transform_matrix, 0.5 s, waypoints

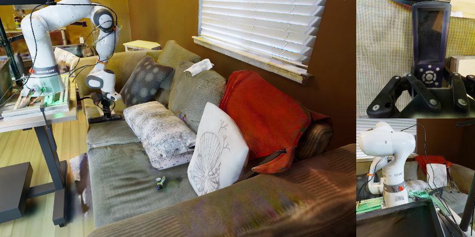R 260 85 -349, -19 4 -98, -8 100 5, 58. Camera 194 -1394 424, 33 81 -48, 92 -38 0
matrix: -0.979 -0.076 -0.187 0.260 -0.085 0.996 0.037 0.085 0.183 0.052 -0.982 -0.349; gripper: 0.058

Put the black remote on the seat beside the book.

matrix: -0.982 -0.081 -0.171 0.256 -0.084 0.996 0.011 0.075 0.170 0.025 -0.985 -0.362; gripper: 0.018
